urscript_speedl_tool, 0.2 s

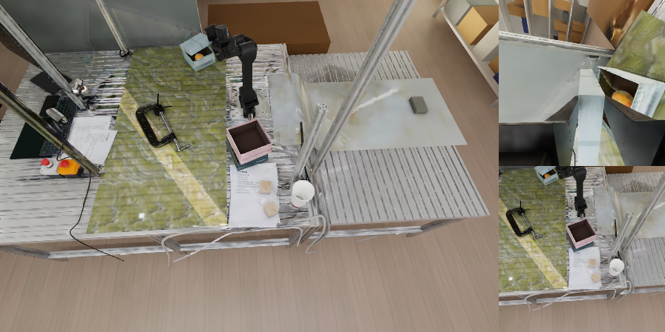R -219 916 1261, -54 33 78, 30 94 -19, 26. Camera 1084, 0 89 45, 100 0 0

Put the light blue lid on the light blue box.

speedl(in_tool([-0.006, 0.014, 0.027, 0.16, 0.01, 0.00]), a=5)
rq_move(197)
